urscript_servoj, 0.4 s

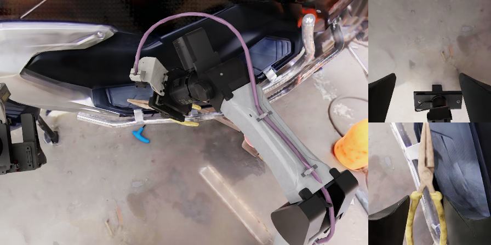R joints 23 106 110 -56 -29 -42, 397 -14 355, 31 65 -69, 94 -30 14, 46. L joints 11 85 110 -87 5 10, 276 291 414, 48 -1 -88, -2 -100 0, 87. Camera 54 -12 899, 47 -7 -88, -14 -99 0
servoj([0.4043, 1.8586, 1.9269, -0.9745, -0.4981, -0.7404]) # right
rq_move(120) # right
servoj([0.1838, 1.4866, 1.9284, -1.5178, 0.0949, 0.1758]) # left
rq_move(0) # left

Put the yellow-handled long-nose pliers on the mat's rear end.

servoj([0.4150, 2.2863, 2.6160, -1.2117, -0.6107, -0.9000]) # right
rq_move(250) # right
